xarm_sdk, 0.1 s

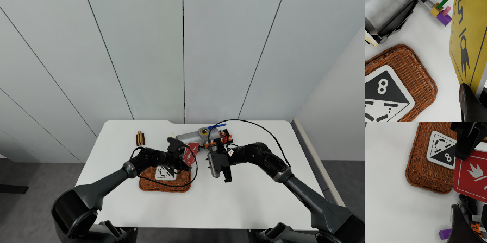R 248 -75 307, 20 55 -81, 91 20 36, 26. L 279 40 237, 27 -47 -84, -55 -79 27, 4. Camera -60 24 955, 63 2 -77, 1 -100 -2
right.set_servo_cartesian([247.7, -75.2, 306.8, 155.8, -27.6, 114.2])
right.set_gripper_position(219)
left.set_servo_cartesian([278.5, 39.8, 236.6, 162.0, -28.4, -25.7])
left.set_gripper_position(38)

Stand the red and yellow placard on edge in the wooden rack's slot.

right.set_servo_cartesian([244.9, -73.2, 298.9, 157.1, -27.6, 113.7])
right.set_gripper_position(212)
left.set_servo_cartesian([265.4, 48.9, 229.9, 182.2, -33.4, -55.2])
left.set_gripper_position(0)
